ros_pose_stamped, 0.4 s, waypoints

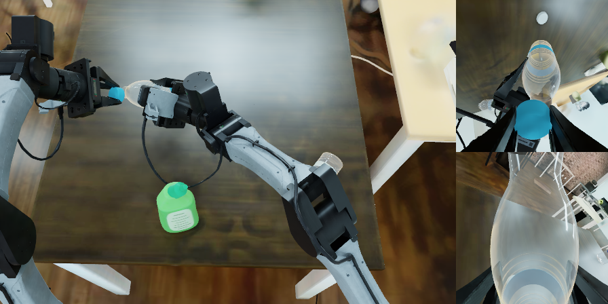R 518 185 148, 51 81 -29, 74 -24 63, 61. L 462 247 227, 38 -52 -76, 92 16 36, 31. Camera 2 1 883, 45 1 -89, 3 -100 1
right_pose: {position: {x: 0.5178, y: 0.1849, z: 0.1479}, orientation: {x: -0.522, y: -0.612, z: -0.588, w: 0.085}}
right_gripper: {position: 0.0608}
left_pose: {position: {x: 0.4619, y: 0.2466, z: 0.2265}, orientation: {x: 0.647, y: 0.680, z: -0.060, w: 0.340}}
left_gripper: {position: 0.0311}

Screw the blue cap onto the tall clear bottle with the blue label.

right_pose: {position: {x: 0.5197, y: 0.1859, z: 0.1475}, orientation: {x: -0.516, y: -0.618, z: -0.587, w: 0.086}}
right_gripper: {position: 0.0506}
left_pose: {position: {x: 0.4738, y: 0.2380, z: 0.2142}, orientation: {x: 0.641, y: 0.686, z: -0.014, w: 0.344}}
left_gripper: {position: 0.0206}
